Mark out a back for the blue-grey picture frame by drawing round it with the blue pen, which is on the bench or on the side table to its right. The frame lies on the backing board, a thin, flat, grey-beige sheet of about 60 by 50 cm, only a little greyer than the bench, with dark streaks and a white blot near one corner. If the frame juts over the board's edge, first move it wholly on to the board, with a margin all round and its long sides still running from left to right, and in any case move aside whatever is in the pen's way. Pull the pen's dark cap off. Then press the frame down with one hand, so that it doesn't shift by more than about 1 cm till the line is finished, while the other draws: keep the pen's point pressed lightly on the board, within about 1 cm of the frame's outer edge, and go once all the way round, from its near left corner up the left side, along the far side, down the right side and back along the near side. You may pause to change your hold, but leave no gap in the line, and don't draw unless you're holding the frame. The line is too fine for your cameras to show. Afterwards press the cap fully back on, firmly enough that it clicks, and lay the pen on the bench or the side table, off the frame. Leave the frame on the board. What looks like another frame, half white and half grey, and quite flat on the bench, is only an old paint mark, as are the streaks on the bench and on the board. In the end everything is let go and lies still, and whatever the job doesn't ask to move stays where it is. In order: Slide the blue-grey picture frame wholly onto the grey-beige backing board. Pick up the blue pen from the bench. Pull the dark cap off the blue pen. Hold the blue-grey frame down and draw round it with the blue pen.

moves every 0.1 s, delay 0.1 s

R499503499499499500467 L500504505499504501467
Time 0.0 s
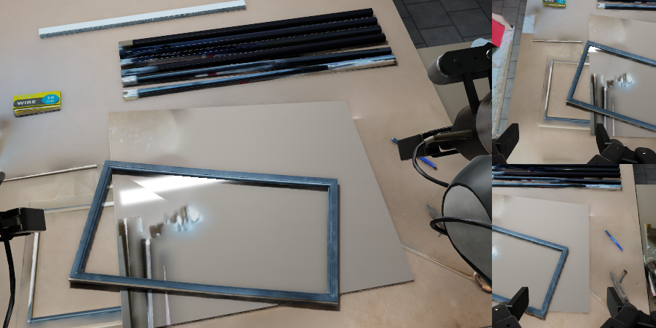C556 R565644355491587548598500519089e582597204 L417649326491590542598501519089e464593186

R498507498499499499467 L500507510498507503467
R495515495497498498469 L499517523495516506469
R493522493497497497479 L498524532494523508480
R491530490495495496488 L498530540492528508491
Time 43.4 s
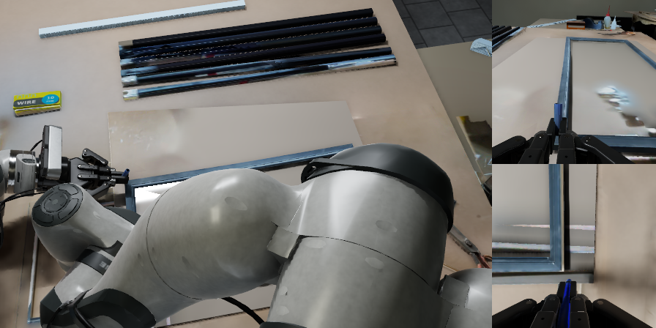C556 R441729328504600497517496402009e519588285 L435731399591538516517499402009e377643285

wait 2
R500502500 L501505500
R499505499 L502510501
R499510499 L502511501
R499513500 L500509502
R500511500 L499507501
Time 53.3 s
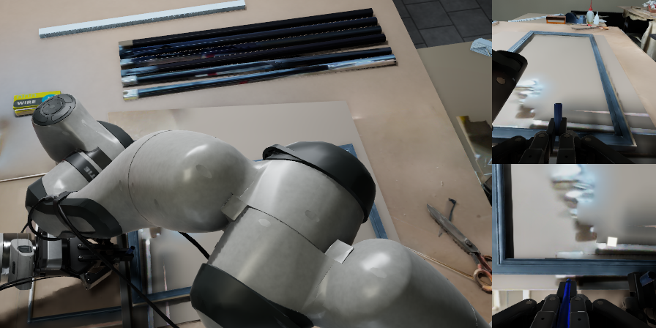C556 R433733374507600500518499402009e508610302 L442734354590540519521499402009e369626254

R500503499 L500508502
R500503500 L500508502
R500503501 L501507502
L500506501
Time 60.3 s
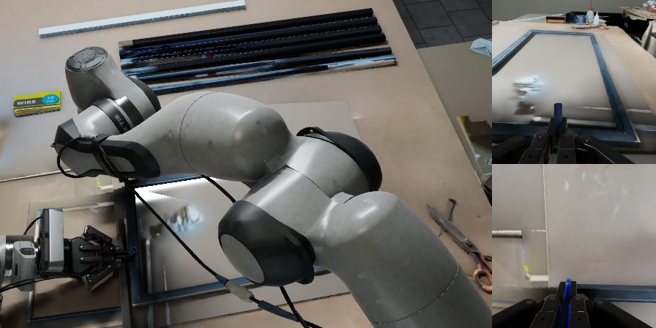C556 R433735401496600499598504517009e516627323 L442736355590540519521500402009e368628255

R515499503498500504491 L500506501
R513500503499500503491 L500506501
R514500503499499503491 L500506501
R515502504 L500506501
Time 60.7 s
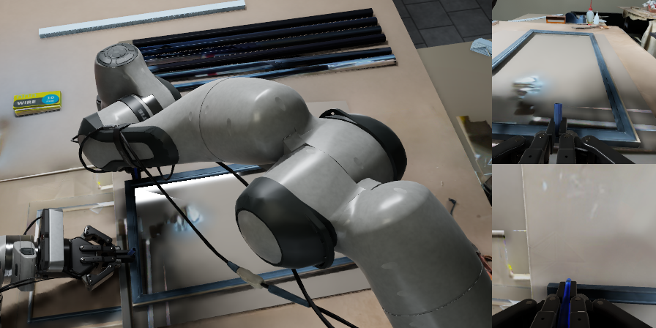C556 R440735402490600498598510517009e522620324 L442736355590539519521500402009e368628255

R516501504499500502491 L500506501
R515502504498500502491 L500506501
R516500504 L500506501
R517500504 L500506501
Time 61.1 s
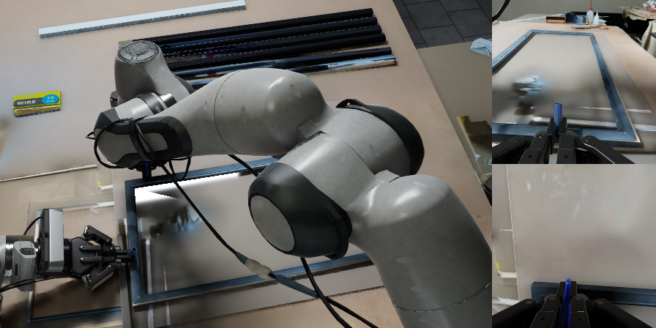C556 R446735403488599496598513517009e525616326 L442736355590539519521500402009e368628255

R516501504499500501491 L500506501
R514498504 L500506501
R515495504 L500506501
R516494504499499500491 L499506501
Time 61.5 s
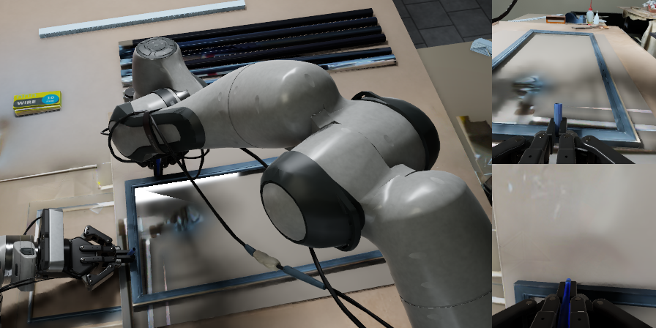C556 R451735404487599495598514517009e528614326 L442736355590539519521500402009e368628255

R512495503498499500491 L499506501
R512499504 L500506501
R513501504 L499506501
R513500504 L499506501
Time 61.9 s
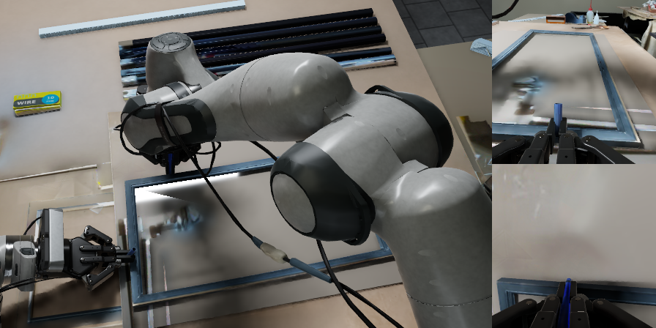C556 R458735405488599493598513517009e531612327 L442736355590539519521500402009e368628255

R512499504499500500491 L499506501
R513499504 L499506501
R513499504498500500491 L499506501
R515498505 L499506501
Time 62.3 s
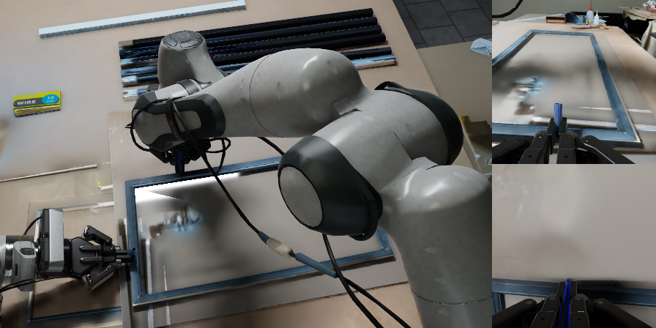C556 R463735406488599492598513517009e533611328 L442736355590539519521500402009e368628255

R515499505 L499506501
R514500504 L499506501
R513501504 L499506501
R514502504 L499506501
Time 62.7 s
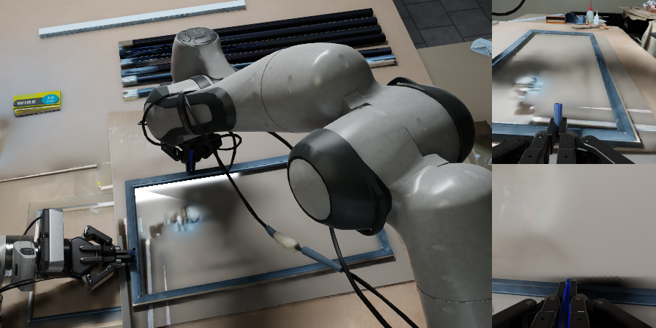C556 R469735408488599491598513516009e536610328 L442736355590539519521500402009e368628255

R516501505 L499506501
R516500505 L499506501
R517501505 L499506501
R516499504 L499506501
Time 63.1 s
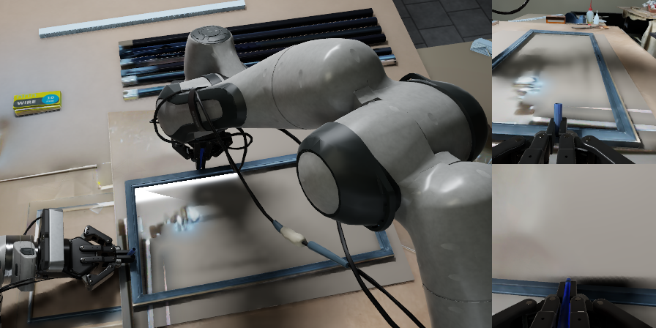C556 R474735409488599491598513516009e538608328 L442736355590539519521500402009e368628255

R515500504 L499506501
R515499504 L499506501
R515500504 L499506501
R515500505 L499506501
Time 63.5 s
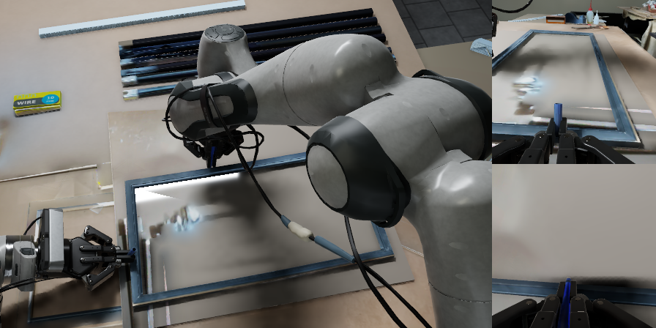C556 R480735410488599491598513516009e541606329 L442736355590539519521500402009e368628255

R515501505 L499506501
R515501505 L499506501
R515502505 L499506501
R518502506 L499506501
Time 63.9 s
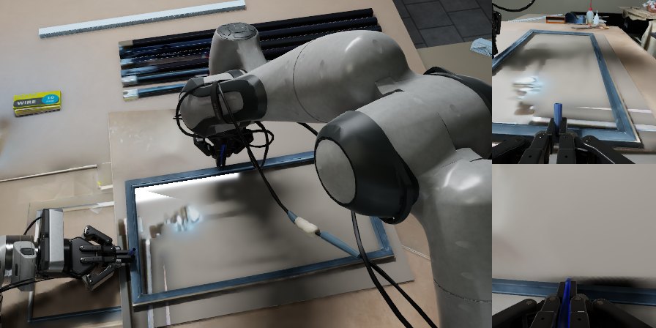C556 R485735410488599491598513516009e544605329 L442736355590539519521500402009e368628255

R522501506 L499506501
R518502505 L499506501
R513501504 L499506501
R510500503 L499506501
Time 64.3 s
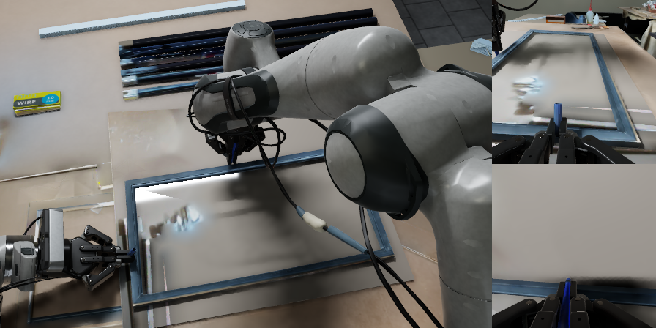C556 R492735412488599491598514516009e546604329 L442736355590539519521500402009e368628255

R511500504 L499506501
R509497504 L499506501
R510497504 L499506501
R507498503 L499506501
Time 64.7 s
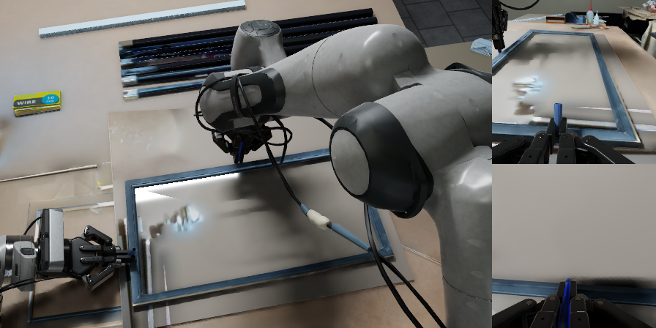C556 R496735413488599491598513516009e547603329 L442736355590539519521500402009e368628255

R504499502 L499506501
R504499503 L499506501
R507500503 L499506501
R508500503 L499506501
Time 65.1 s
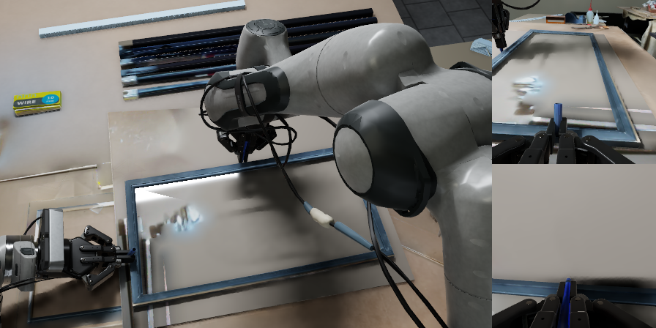C556 R498735413488599491598513516009e548603329 L442736355590539519521500402009e368628255

R505500503 L499506501
R502500502 L499506501
R501500502 L499506501
R501500502 L499506501
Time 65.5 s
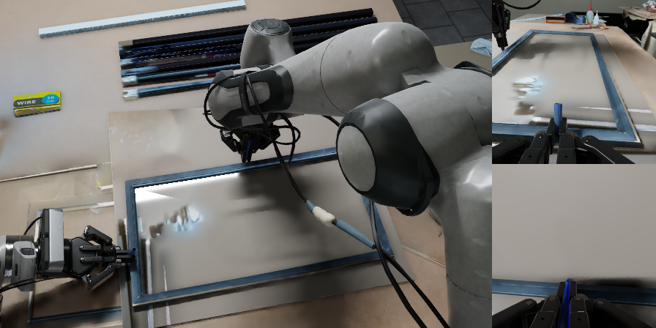C556 R499735413488599491598513516009e549603329 L442736355590539519521500402009e368628255

R501500502 L499506501
R501500502 L499506501
L499506501
L499506501
L499506501
L499506501
L499506501
R499501501 L499506501
L499506501
R502501501 L499506501
R505501501 L499506501
R511500502 L499506501
R515500502 L499506501
R517498502 L499506501
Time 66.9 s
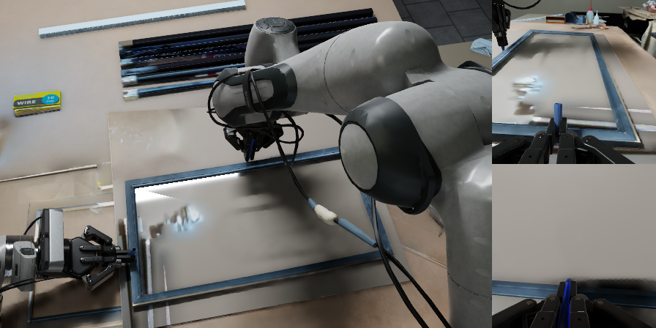C556 R503735414487599491598514516009e550603329 L442736355590539519521500402009e368628255

R516499501 L499506501
R515496501 L499506501
R514498501 L499506501
R514498502 L499506501
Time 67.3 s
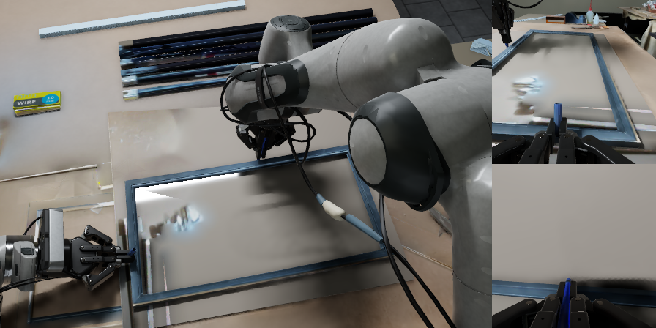C556 R508735415488599491598514516009e553602330 L442736355590539519521500402009e368628255

R513500502 L499506501
R514501502 L499506501
R514502501 L499506501
R516503501 L499506501
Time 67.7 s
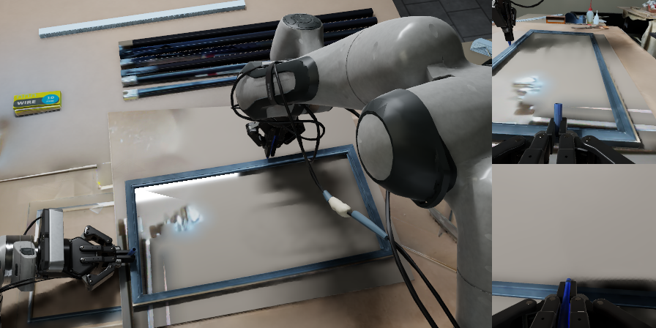C556 R514735417487599491598514517009e555602330 L442736355590539519521500402009e368628255

R517502501 L499506501
R518502501 L499506501
R517503501 L499506501
R517501501 L499506501
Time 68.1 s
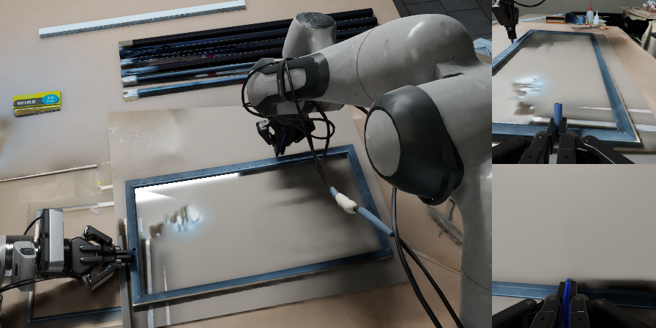C556 R520735418487599491598514516009e557601330 L442736355590539519521500402009e368628255

R518499502 L499506501
R522499502 L499506501
R517500501 L499506501
R513500500 L499506501
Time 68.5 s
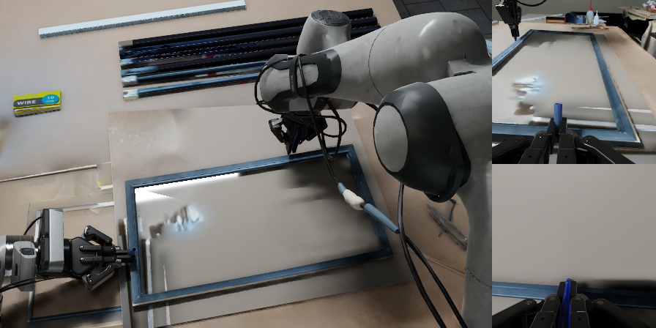C556 R526735419487599492598514516009e559601330 L442736355590539519521500402009e368628255

R515501501 L499506501
R517500502 L499506501
R516499501 L499506501
R515499501 L499506501
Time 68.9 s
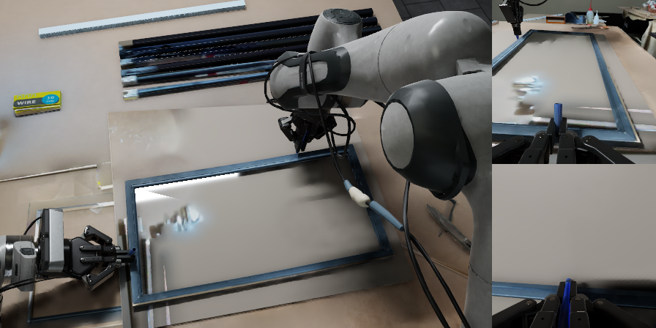C556 R532735420487599492598514516009e562601330 L442736355590539519521500402009e368628255

R515501501 L499506501
R515501502 L499506501
R515502502 L499506501
R516504502 L499506501
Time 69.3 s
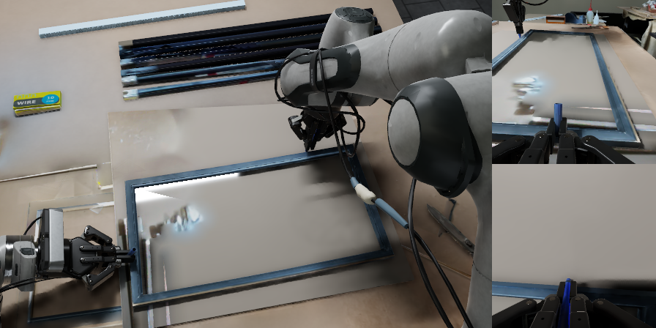C556 R537735421487599492598514516009e563601330 L442736355590539519521500402009e368628255

R516503502 L499506501
R517502502 L499506501
R517503502 L499506501
R517501502 L499506501
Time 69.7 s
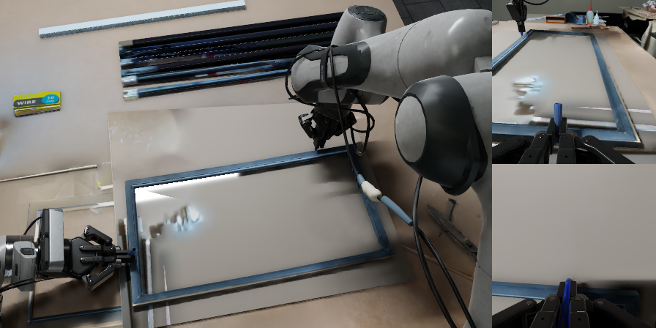C556 R543735422487599492598514516009e566601331 L442736355590539519521500402009e368628255

R516500502 L499506501
R516500502 L499506501
R515500502 L499506501
R514500502 L499506501
